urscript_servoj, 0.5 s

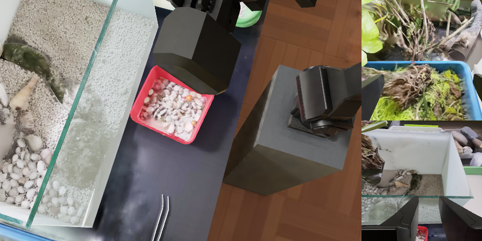R joints 22 63 101 -81 17 15, 227 -190 397, 77 0 -64, 0 -100 0, 19. L joints 0 69 74 -43 0 0, 352 228 299, 79 -1 -61, 0 -100 1, 86. Camera 148 -2 762, 6 -20 -98, -95 -30 0
servoj([0.3919, 1.0933, 1.7676, -1.4088, 0.3025, 0.2633]) # right
rq_move(199) # right
servoj([-0.0085, 1.1996, 1.2878, -0.7475, 0.0065, -0.0075]) # left
rq_move(0) # left

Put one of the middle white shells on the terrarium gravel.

servoj([0.4069, 1.0759, 1.6681, -1.3567, 0.3038, 0.2832]) # right
rq_move(195) # right
